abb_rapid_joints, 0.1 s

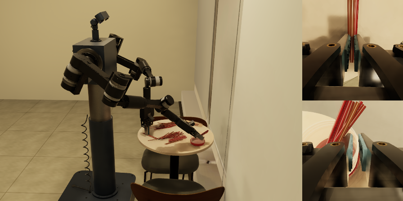R joints -27 62 -75 26 33 57, 646 -120 60, 71 29 -64, 38 -93 0, 8. L joints 22 97 -63 111 -82 145, 307 -2 15, 0 -1 -100, -60 -80 0, 6. Camera 521 -1775 891, -10 93 -34, 99 11 0
T_ROB_R: MoveAbsJ [-27.0,62.5,-74.8,26.5,33.2,57.1], vmax, fine, tool0;
T_ROB_R: g_MoveTo 8.5;
T_ROB_L: MoveAbsJ [22.5,97.3,-62.5,111.3,-82.2,145.4], vmax, fine, tool0;
T_ROB_L: g_MoveTo 5.5;

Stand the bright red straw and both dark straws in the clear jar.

T_ROB_R: g_MoveTo 3.3;
T_ROB_L: MoveAbsJ [21.7,97.1,-63.2,110.6,-82.7,145.1], vmax, fine, tool0;
T_ROB_L: g_MoveTo 0.0;
